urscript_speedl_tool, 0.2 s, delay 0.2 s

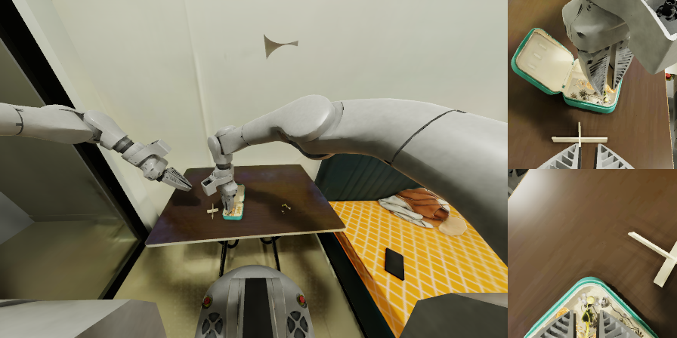R -117 527 486, 0 100 0, -68 0 74, 15. L -279 388 478, 60 79 12, 19 0 -98, 10. Base. Camera 580, 1 52 85, 100 -1 0

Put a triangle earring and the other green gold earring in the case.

speedl(in_tool([-0.211, -0.100, -0.002, 0.04, -0.04, 0.40]), a=5) # right
rq_move(223) # right
speedl(in_tool([0.000, 0.000, 0.000, 0.00, 0.00, 0.00]), a=5) # left
rq_move(233) # left
set_base([0.000, 0.000, 0.00])
